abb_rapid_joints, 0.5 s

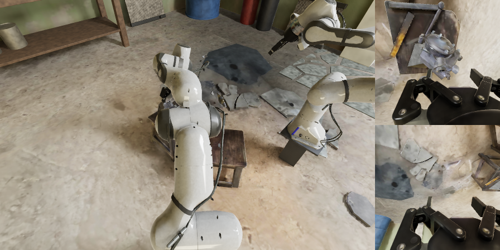R joints -4 -63 -8 -161 -4 127 -9, 350 -533 642, 48 0 -88, -1 100 -1, 89. L joints -41 51 5 -56 13 105 -47, 641 46 435, 15 24 -96, -8 97 23, 89. Camera -89 596 1214, 48 -47 -74, -69 -72 0
T_ROB_R: MoveAbsJ [-3.6,-62.8,-7.5,-161.4,-3.5,127.3,-8.8], vmax, fine, tool0;
T_ROB_R: g_MoveTo 88.8;
T_ROB_L: MoveAbsJ [-41.5,51.4,4.6,-55.7,13.1,104.9,-46.7], vmax, fine, tool0;
T_ROB_L: g_MoveTo 88.8;

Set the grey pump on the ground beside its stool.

T_ROB_L: MoveAbsJ [-40.2,53.8,4.7,-57.5,12.8,110.3,-46.8], vmax, fine, tool0;
